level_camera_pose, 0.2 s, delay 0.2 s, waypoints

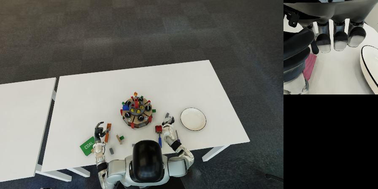R 174 1104 468, 36 93 0, 1 0 -100, 49, tips -15 -66 138, -16 -129 135, 2 -82 86, 16 -84 82, 28 -86 76. L -259 1005 426, 68 -15 72, -72 5 69, 49, tips 13 67 138, 10 129 135, 17 82 84, 30 83 78, 44 87 71. Camera 1121, -2 83 56, 100 2 0
R544776367536593500501500400049t500500500i500500500m500500500r500500500l500500500 L435751357568485572428505569049t500500500i500500500m500500500r500500500l500500500

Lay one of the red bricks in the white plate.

R543774367535594500501500400053 L435751356568486572427505569048t500499500i500501500
